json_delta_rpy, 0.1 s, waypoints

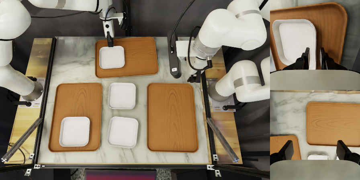R -5 -281 295, 2 -1 -100, -100 -2 -2, 89. L 299 96 39, -43 -3 -90, 90 7 -43, 23. Camera -328 -59 954, 34 0 -94, 1 -100 0

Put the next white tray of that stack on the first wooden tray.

{"left": {"position": {"x": -26.0, "y": -9.0, "z": 39.6}, "rotation": {"roll": 0.2, "pitch": -0.4, "yaw": -7.8}}}
